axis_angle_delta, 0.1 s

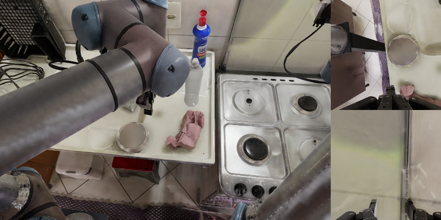R 790 -430 409, 97 1 -24, 24 1 97, 52. L 358 107 304, -37 6 -93, 92 -13 -37, 0. Camera 77 -1 835, 47 10 -88, 11 -99 -5

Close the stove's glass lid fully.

right position: -2.6 0.0 -0.4; rotation: 0.56 0.83 0.04 0.5; gripper: 5.2
left position: 0.0 0.0 0.0
